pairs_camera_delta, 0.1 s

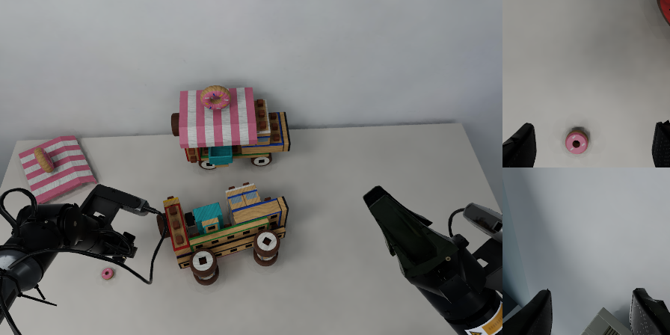R 134 38 385, -66 -75 -1, 14 -13 98, 45. L -268 143 726, 2 29 96, 94 32 -12, 67. Camera 800, 0 -54 -84

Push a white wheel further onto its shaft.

R: position x=+0 y=+0 z=+0 grip=+1 | L: position x=+18 y=-10 z=-9 rotation rx=+0.4 ry=+3.7 rz=+12.4 grip=+1
